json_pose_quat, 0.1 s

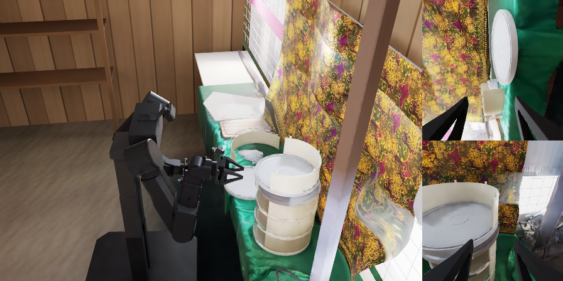R 487 -259 421, 98 -16 -7, -16 -99 0, 49. L 330 162 91, 98 4 -21, -21 -1 -98, 59. Base. Camera 351 -1467 1397, 2 83 -56, 100 -2 0
{"right": {"position": [0.487, -0.259, 0.421], "rotation": [0.057, 0.728, -0.060, 0.680], "gripper": 0.049}, "left": {"position": [0.330, 0.162, 0.091], "rotation": [0.453, -0.561, 0.538, -0.437], "gripper": 0.059}, "base": [0.000, 0.000, 0.000]}

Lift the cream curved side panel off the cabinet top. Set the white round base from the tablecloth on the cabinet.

{"right": {"rotation": [0.056, 0.729, -0.059, 0.680], "gripper": 0.050}, "left": {"rotation": [0.453, -0.562, 0.538, -0.436], "gripper": 0.060}, "base": [0.010, 0.001, -0.003]}
